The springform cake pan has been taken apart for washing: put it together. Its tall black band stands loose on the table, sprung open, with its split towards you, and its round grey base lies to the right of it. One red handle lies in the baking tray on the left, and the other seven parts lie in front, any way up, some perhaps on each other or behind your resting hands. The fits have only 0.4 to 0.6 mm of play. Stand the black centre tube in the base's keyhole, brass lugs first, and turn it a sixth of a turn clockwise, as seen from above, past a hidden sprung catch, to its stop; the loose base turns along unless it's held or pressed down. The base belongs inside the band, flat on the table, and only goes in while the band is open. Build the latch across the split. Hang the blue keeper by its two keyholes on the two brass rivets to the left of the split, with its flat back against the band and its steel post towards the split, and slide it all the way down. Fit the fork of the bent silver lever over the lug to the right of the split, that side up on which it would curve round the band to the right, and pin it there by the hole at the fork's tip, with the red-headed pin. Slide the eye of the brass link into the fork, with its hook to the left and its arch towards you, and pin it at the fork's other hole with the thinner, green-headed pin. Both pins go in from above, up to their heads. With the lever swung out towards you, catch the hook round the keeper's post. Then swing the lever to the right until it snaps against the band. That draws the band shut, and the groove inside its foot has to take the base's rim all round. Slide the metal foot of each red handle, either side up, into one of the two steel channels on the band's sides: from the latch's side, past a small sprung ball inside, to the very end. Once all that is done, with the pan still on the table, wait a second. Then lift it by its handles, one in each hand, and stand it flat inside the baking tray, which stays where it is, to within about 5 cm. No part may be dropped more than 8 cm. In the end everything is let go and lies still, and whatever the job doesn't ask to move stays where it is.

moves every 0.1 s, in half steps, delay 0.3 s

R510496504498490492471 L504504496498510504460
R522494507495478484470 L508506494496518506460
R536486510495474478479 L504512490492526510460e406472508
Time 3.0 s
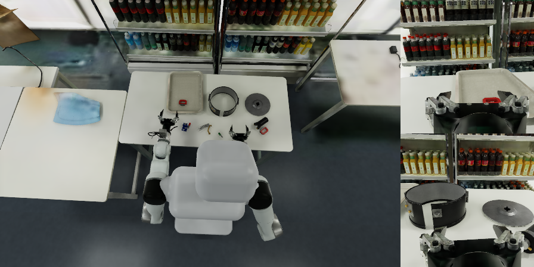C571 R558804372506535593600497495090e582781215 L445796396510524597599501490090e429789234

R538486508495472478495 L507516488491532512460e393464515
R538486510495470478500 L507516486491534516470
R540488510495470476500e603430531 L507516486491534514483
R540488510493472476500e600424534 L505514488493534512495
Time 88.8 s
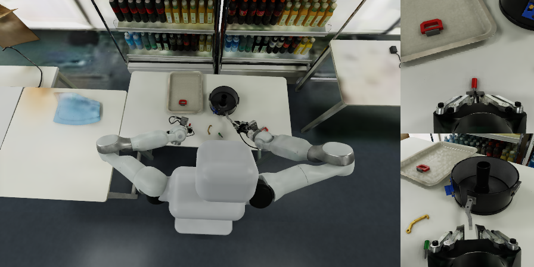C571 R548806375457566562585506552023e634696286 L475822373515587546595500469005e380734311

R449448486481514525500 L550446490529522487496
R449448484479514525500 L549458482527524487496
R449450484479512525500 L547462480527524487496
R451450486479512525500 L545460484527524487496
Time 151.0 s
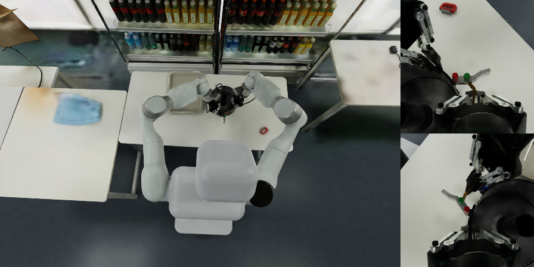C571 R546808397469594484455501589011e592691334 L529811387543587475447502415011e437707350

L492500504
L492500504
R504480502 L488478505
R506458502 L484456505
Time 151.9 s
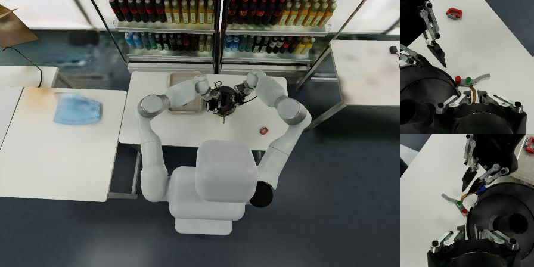C571 R546801397467593487463500593019e595686331 L528803388546587480455503411014e431703349

R485490475502534508500 L482486493500466494500
R485492473500534508481 L482490495500466494500
R483492475500534510481 L484494495500464496500
R483496475502536510489 L484500495500464496500
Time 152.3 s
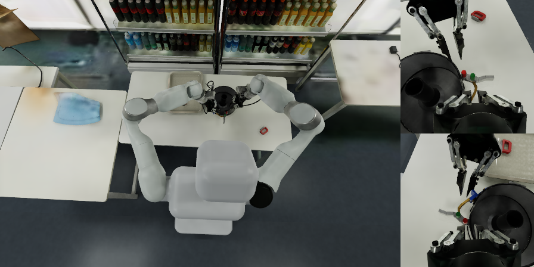C571 R543796394459591499489496599019e604681323 L525799389553585494481505402014e416703344

R483498475502536508500 L484504495502466494500
R481502471500534508500 L482512495502464494500
R479502475502532508500 L484514493500464494500e473504483
R479508475502534508500 L486520491500466494500e483496489
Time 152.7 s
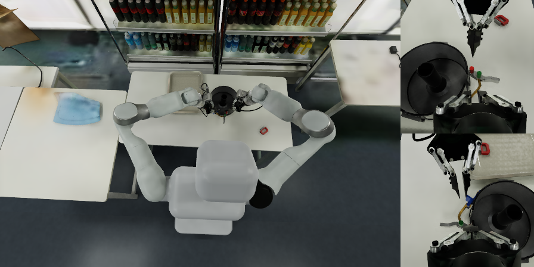C571 R540795391455588512517495598000e613680314 L522797390556582510508507401014e406706340

R479510475500534510500 L480524497502466498500
R479516473500534510500 L480528497500464496500
R481522473502534508500 L484532493500464494500
R479524469500532508500 L484534495500464494500e498516498
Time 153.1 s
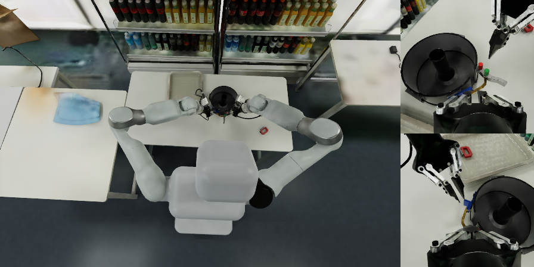C571 R537796387455585526542494590000e620683308 L520800391555579526535507407014e401709337

R479524471500532510500 L486534493500466494500e506510504
R485516481500518506500e500506504 L488522495500482500500
R487516481498516504500e494500508 L492518492498488500500
R494514490502520504500 L490516498500484498500
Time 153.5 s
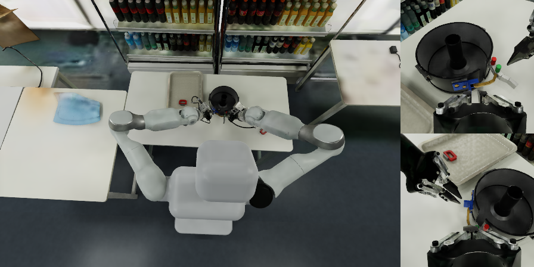C571 R534799384459582539565496576000e624688305 L517806391549577541560505420014e399715335

R489516482500518504500 L494516496500484498500
R489512486500514504500 L498514494500490498500e508504506
R490510490500512504500 L500506496e506494506
R491512488500514504500 L496504498
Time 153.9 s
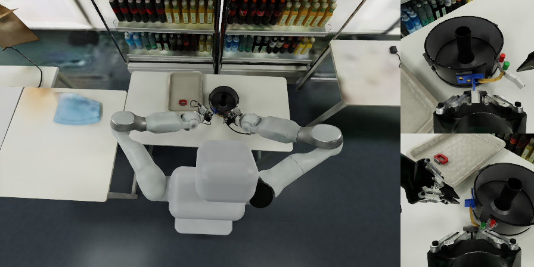C571 R532802381462580546575498566000e624691305 L515809391544576547569504428014e400717336

R489512488500514504500 L496500502
R489512488500512504500
R494506492
R496504496
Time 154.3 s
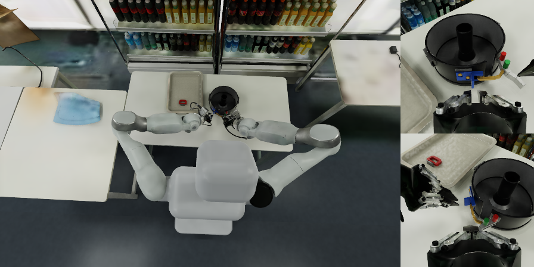C571 R530804380465579550582500557000e624693307 L515810391544576548572503430014e401717336

R498500500
hold
hold
hold
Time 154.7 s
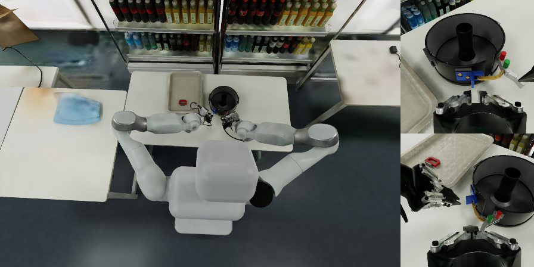C571 R529805379466578552584501554000e623695308 L515810390544576548572503430014e401717336

R498516508 L508508510
R495528514 L517516519
R497522512 L515516513
R498518506 L513514511
R498516504 L513514511
R500520500 L515514511
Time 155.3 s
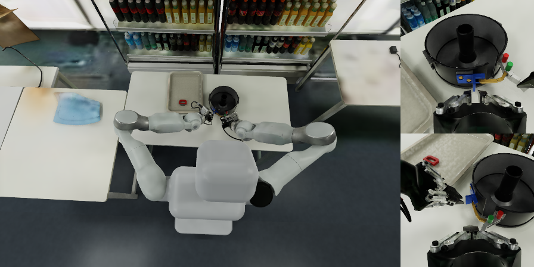C571 R529808380466578552584501554000e622696310 L516812393543576549572504430014e403718338

R500516500 L510512510
R502516500 L508508504500500500487
R502518500 L504504498498500500487
R502520498 L504502498498500500493
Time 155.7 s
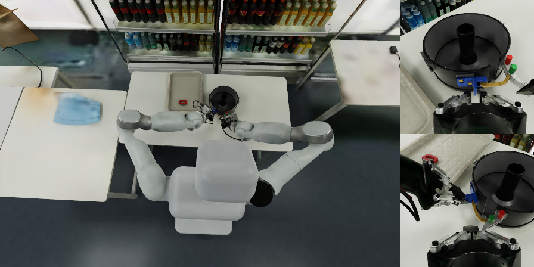C571 R528810381466578552584501554000e621697312 L518814396543576549572504430014e406719339

R502520498
R502512500
R502506500
hold
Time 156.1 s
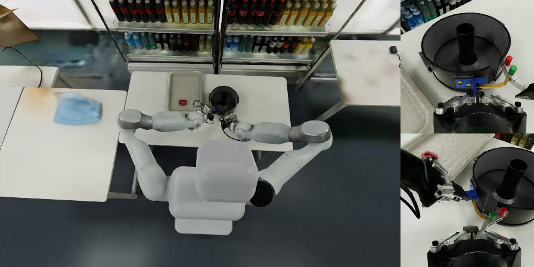C571 R528813381466578552584501554000e620699313 L519814396543576548572503430005e406719339

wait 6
R510500496 L500504496
R518500491 L500508494
R527500487 L500508494
R531502485 L498508494500498500497
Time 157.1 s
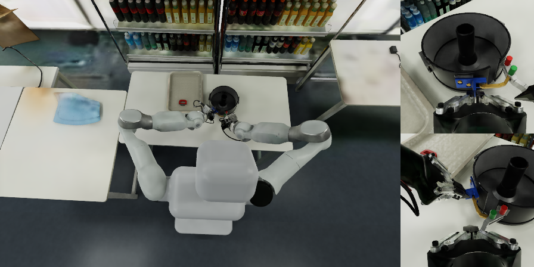C571 R528814381466578552584501554000e620699313 L519814396543576548572503430005e407719340

R536504488 L498510494500496502497
R538504490 L498510494500496502497
R542506494 L498510494498494502497
R544508498498500496500 L498512494498494502497
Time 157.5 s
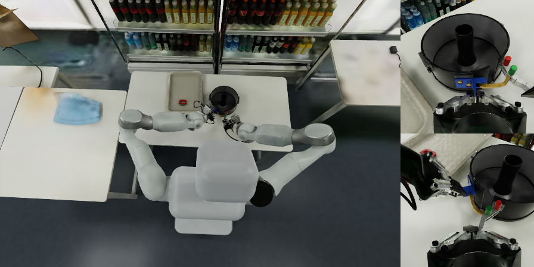C571 R532813379465578552584501555000e623699309 L520814396544575549572503431005e407720340

R548508504 L496514496
R553508512 L494514496498494502497
R553508520 L494516496498494502497
R547502528 L492516494498494502497
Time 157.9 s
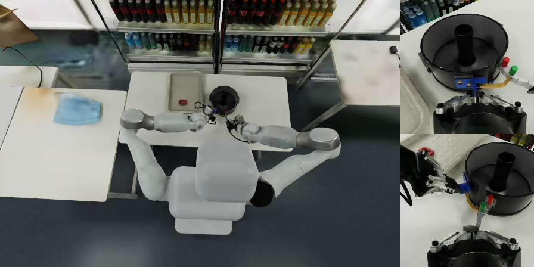C571 R538813378464578552583501556000e627698304 L521814395542575551574503433005e409721340

R544500534 L492516494498494502497
R542500538 L492516494498494504497
R536500540502500498500 L494516494498494504497
R532498543 L494516494
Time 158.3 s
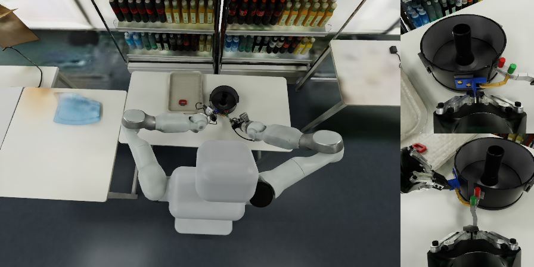C571 R545814381464579550583502556000e628698301 L523814395541575552577503436005e410722341

R526498545 L494516494496496502497
R520498545 L492516494496496502497
R512496542 L492516492498496502497
R508494544 L492516492
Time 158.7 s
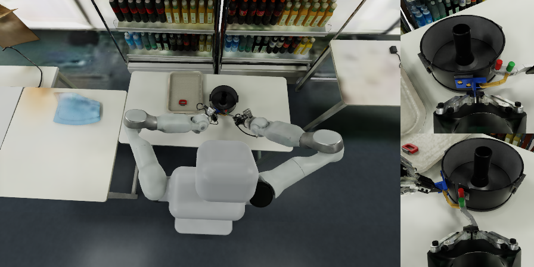C571 R550815387464579550582501557000e628697301 L523814395539575554579503438005e412723341

R504492544 L492516490
R502494540 L492516490496498504497
R498494534 L492516490
R495494530 L492516490
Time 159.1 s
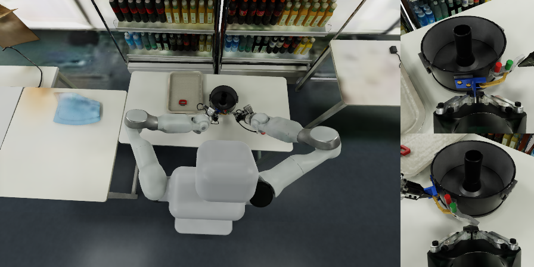C571 R552815394465579550583501556000e626697305 L524814396538574555580503440005e412724342

R493496524 L492516490
R493496520 L492516490
R494498510 L489520488
R496494508 L489524486
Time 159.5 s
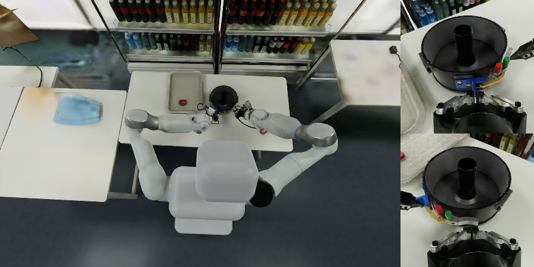C571 R551815400465579551583500556000e623697308 L524814396537575555580504441005e413724342

R496492508 L487528485
R496492508 L487530483
R498488504 L487530483
R498486502 L487530483
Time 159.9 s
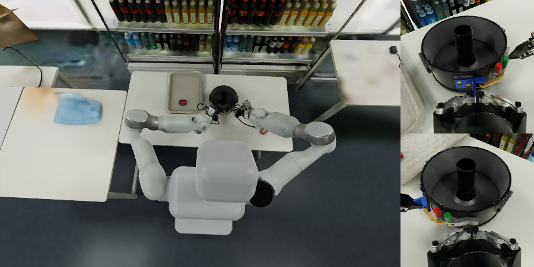C571 R551816401466579550583500556000e622697310 L524814396537574555581504441005e413724342

R500482498 L489522486
R502480498 L492514490
R504482496 L492508494
R504486494 L494502496
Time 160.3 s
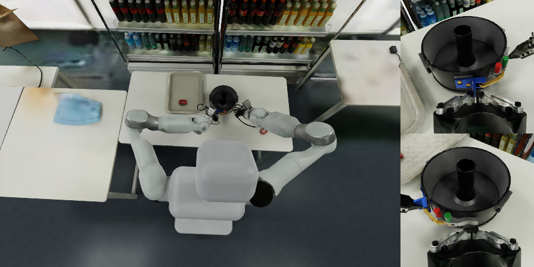C571 R551815401466579551583500556000e623697309 L524814396537574556581504441005e413725342

R504494496 L494504496
R502500496 L496504496
R502502496 L496504496
R504502496 L496504496
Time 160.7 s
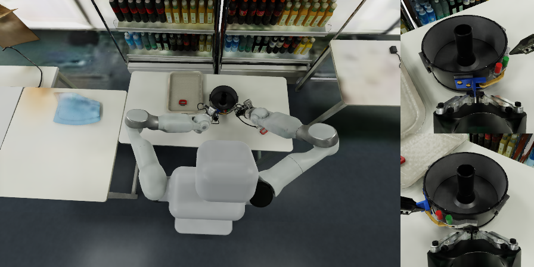C571 R551811401465578551583500556000e624696307 L524814396537576554581503441005e413724342

R504502496 L496504496
R504502498 L496504496
L496504498
L496504498
L496504498
L496504498
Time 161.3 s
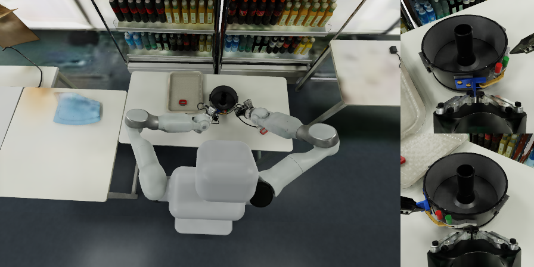C571 R552811400465578551583500556000e625695306 L524814396536576554581504441005e413724342

L498504498
L498504498
L498504498
L498504498
L498504498
R508480490 L498504498500500500514
R515460479 L498504498500500500514
R533468469 L494488492500500500510
R546486460500498500500 L494464494
R548502460 L496456498
R546504464498498500500 L506450504506502496500
R552508462 L512446503508504494500
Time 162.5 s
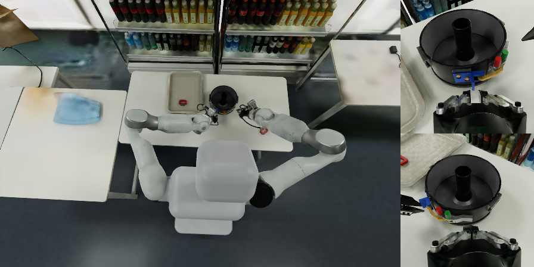C571 R557806396465579551583500556000e629694298 L522815393536577553580504440016e412723342

R558510461 L516440507508504492500
R556512459498498500540 L535442514509506488500
R556512459498498500540 L549440526511510485500e500506498
R558510463498500498540 L553444528513510485500e504512500
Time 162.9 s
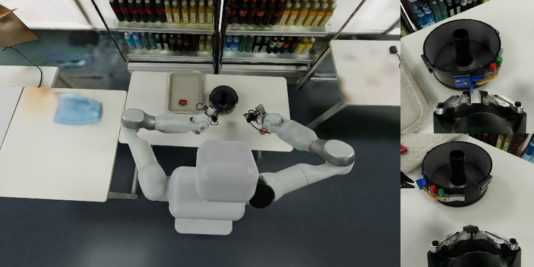C571 R568808388465579550582500557000e634696286 L523808392538576553579504439016e410720341

R558510463498500498540 L557460529513510483500
R558508463500498500532 L563476525513512483500
R560510463500500500520 L559484527513512483500
R560510463500500500507 L555500526511512485500
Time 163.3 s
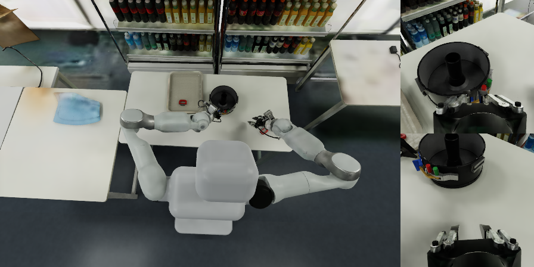C571 R580810379465581548581500559046e638701272 L531798395548568555574502433016e409721341

R559508465 L551514528511510485500
R559510467498500500500 L551518526511510485500e524546501
R555506470 L535520520508506492500e520540499
R549502478 L521516517504502494500
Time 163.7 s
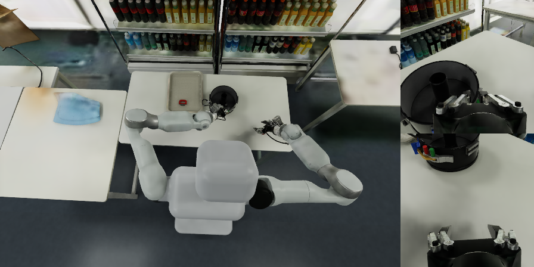C571 R591813370464581546579500561072e640711257 L543797399560557555567500426016e413724342

R541502480 L519506515504502494500
R533502485 L513504513
R524502489500500500500 L510500510
R520502491 L508500510
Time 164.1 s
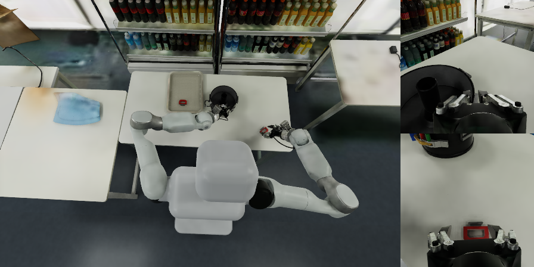C571 R602815363464582545579501561072e639720245 L550802401566552554564500423016e417731342

R518500493 L508500510
R516500493 L506502508
R514500493 L506500508
R514500493500498500500 L506500508
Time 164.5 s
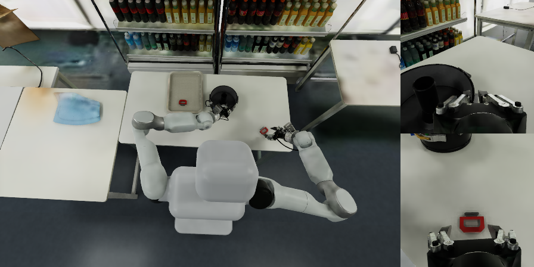C571 R606816361464582545579501561072e638723241 L551804402566552554564499423016e419732343

R514500493e500492498 L506500506
R514500497 L506500506
R508500498 L506498504502500498484
L506496502502500498484
